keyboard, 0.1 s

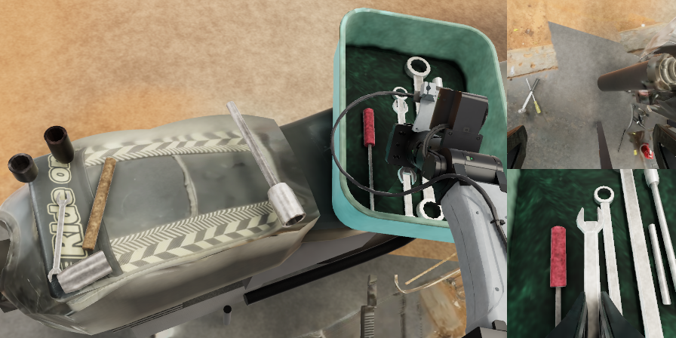R 362 667 431, 11 74 67, 99 -3 -13, 12. L -410 583 119, -13 89 44, 97 2 25, 98. Camera 752, 12 88 46, 99 -13 0

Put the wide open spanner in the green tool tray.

R> f8 x12
